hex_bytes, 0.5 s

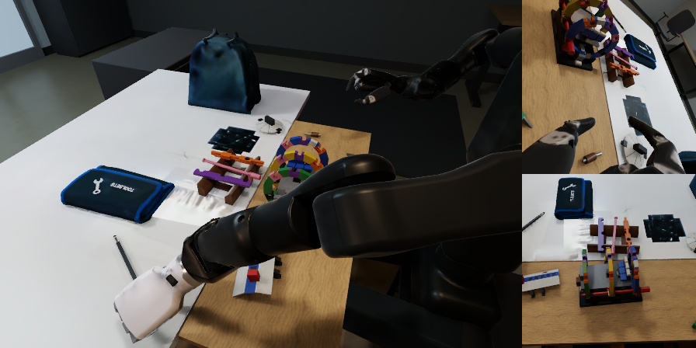R 267 387 829, -79 45 -42, -60 -69 41, 35, tips 9 89 177, 9 144 190, -6 89 119, -24 94 123, -44 99 121. L -221 535 293, -29 88 38, -80 0 -60, 28, tips -13 101 176, -12 152 179, 3 103 116, 23 104 115, 41 111 118. Camera 570, 0 63 77, 100 0 0

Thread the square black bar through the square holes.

800800800800800800825800800800800800800800800800800800800800800800802801877800805806A1C800800800800800800800800800800800800800800800
